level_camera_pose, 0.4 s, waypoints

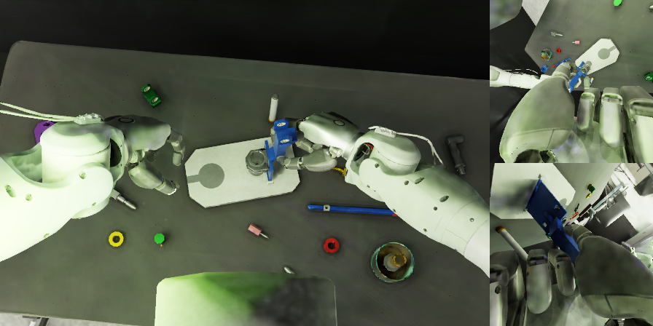R 67 939 305, -72 69 -12, 17 1 -99, 24, tips -49 -75 198, -48 -107 197, -29 -73 101, -9 -77 96, 10 -85 87. L -115 784 216, 25 93 -27, 0 28 96, 36, tips -47 74 197, -46 118 196, -23 80 98, -2 81 92, 15 86 84. Camera 1053, 0 96 28, 100 0 0
R517735326428569488517501401024t500500500i500500500m500500500r500500500l500500500 L471696304525593473500528596036t500500500i500500500m500500500r500500500l500500500

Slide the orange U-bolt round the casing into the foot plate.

R516736326428569488517501401000 L471696304525593473500528596038t500501500i500499500
